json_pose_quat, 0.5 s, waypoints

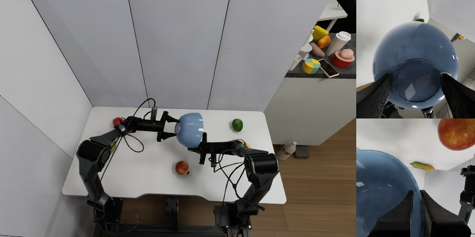R 281 -79 170, 16 89 -42, -98 12 -13, 8. L 363 3 233, 19 -90 -40, 56 -24 79, 73. Camera -170 -36 1091, 57 3 -82, 4 -100 0
{"right": {"position": [0.281, -0.079, 0.170], "rotation": [0.437, -0.585, 0.606, 0.316], "gripper": 0.008}, "left": {"position": [0.363, 0.003, 0.233], "rotation": [0.541, 0.782, 0.298, -0.086], "gripper": 0.073}}

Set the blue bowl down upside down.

{"right": {"position": [0.279, -0.076, 0.173], "rotation": [0.439, -0.587, 0.602, 0.319], "gripper": 0.042}, "left": {"position": [0.360, 0.002, 0.233], "rotation": [0.541, 0.784, 0.290, -0.089], "gripper": 0.060}}
